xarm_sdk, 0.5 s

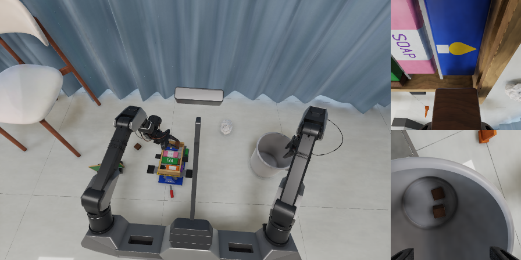R 336 -491 286, -9 26 -96, -90 39 19, 65. L 385 108 203, -4 -80 -60, 100 -4 -1, 36. Camera -122 -13 1284, 49 1 -87, 6 -100 2
right.set_servo_cartesian([335.7, -491.2, 286.0, 168.6, 11.5, -115.8])
right.set_gripper_position(588)
left.set_servo_cartesian([384.7, 107.6, 203.5, -179.4, 53.1, 87.9])
left.set_gripper_position(329)

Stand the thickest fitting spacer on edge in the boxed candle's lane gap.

right.set_gripper_position(590)
left.set_servo_cartesian([385.3, 96.1, 200.2, -180.5, 54.6, 86.8])
left.set_gripper_position(0)
